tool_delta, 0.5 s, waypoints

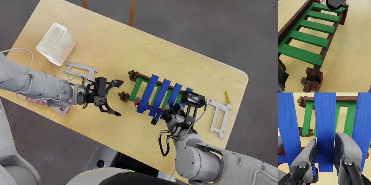R 112 693 115, -16 66 73, 88 43 -19, 24. L -64 766 160, 98 17 -5, -5 0 -100, 119. Camera 920, 0 97 24, 100 0 0

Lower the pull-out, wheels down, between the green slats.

R425502551454457495476 L499500500500500500501
